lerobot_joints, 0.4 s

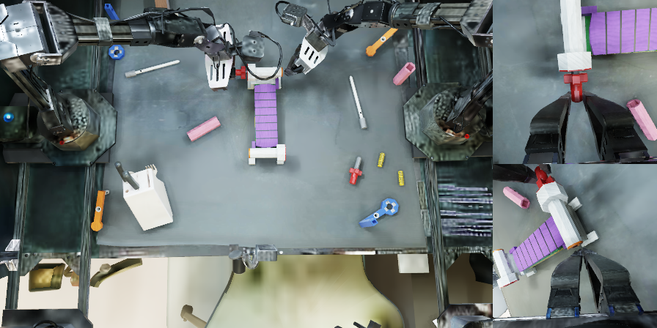R joints -34 7 35 58 36 -43, 127 -74 63, -21 59 -78, 76 -40 -51, 0. L joints 19 9 22 -9 41 26, 125 68 64, -1 -31 -95, -100 2 0, 12. Camera -291 28 1039, 18 1 -98, -1 -100 -1
{"right_j1.pos": -33.8, "right_j2.pos": 7.0, "right_j3.pos": 34.6, "right_j4.pos": 57.8, "right_j5.pos": 36.0, "right_j6.pos": -43.0, "right_grip.pos": 0, "left_j1.pos": 19.3, "left_j2.pos": 8.9, "left_j3.pos": 22.3, "left_j4.pos": -8.6, "left_j5.pos": 40.6, "left_j6.pos": 25.7, "left_grip.pos": 20}

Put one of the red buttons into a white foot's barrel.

{"right_j1.pos": -33.8, "right_j2.pos": 7.0, "right_j3.pos": 34.5, "right_j4.pos": 57.8, "right_j5.pos": 36.0, "right_j6.pos": -43.0, "right_grip.pos": 0, "left_j1.pos": 18.7, "left_j2.pos": 10.8, "left_j3.pos": 19.5, "left_j4.pos": -8.3, "left_j5.pos": 41.4, "left_j6.pos": 24.4, "left_grip.pos": 0}
